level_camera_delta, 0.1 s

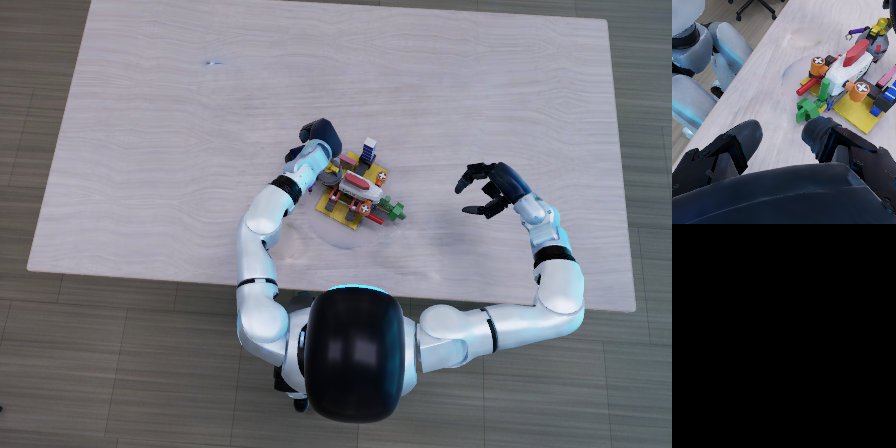R 264 803 241, -77 59 -24, -29 -1 96, 31, tips -18 70 128, -17 109 126, -51 51 54. L -73 900 381, -65 75 10, 65 48 59, 84, tips 11 33 126, 10 132 134, 43 43 56. Camera 996, 0 97 23, 100 0 0

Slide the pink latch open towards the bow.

R500500500500500500506t500500500i500500500m500500500 L500494504502500500506t500501500i500500500m500500500
